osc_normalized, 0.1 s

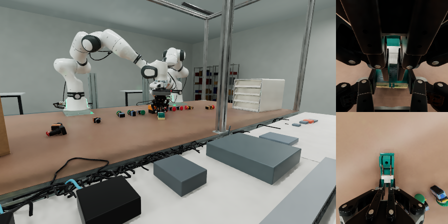R 488 -52 46, -13 7 -99, -51 -86 1, 13. L 490 -51 17, 63 -36 -69, -49 -87 0, 46. Camera 1474 -734 245, -78 60 -17, 61 80 1

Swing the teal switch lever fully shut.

[0.002, -0.001, 0.015, 0.000, 0.000, 0.000, 0.74, 0.000, 0.000, 0.000, 0.000, 0.000, 0.000, 0.85]
